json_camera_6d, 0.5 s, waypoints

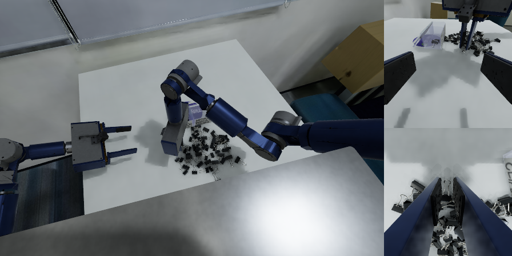R -49 68 692, 0 52 85, 22 -83 51, 14. L -218 40 644, 87 -11 48, 36 80 -49, 86. Base. Head -14 58. Camera 655, 0 -52 -85
{"right": {"position": [-0.049, 0.068, 0.692], "rotation": [-0.975, -0.189, 0.115, 0.221, -0.831, 0.510], "gripper": 0.014}, "left": {"position": [-0.218, 0.040, 0.644], "rotation": [0.328, -0.596, -0.733, 0.361, 0.796, -0.486], "gripper": 0.086}, "base": [0.000, 0.000, 0.000], "head": [-0.245, 1.012]}

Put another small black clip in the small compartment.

{"right": {"position": [-0.058, 0.072, 0.701], "rotation": [-0.974, -0.193, 0.115, 0.224, -0.831, 0.509], "gripper": 0.015}, "left": {"position": [-0.218, 0.040, 0.644], "rotation": [0.328, -0.597, -0.732, 0.362, 0.795, -0.486], "gripper": 0.086}, "base": [0.000, 0.000, 0.000], "head": [-0.244, 1.010]}
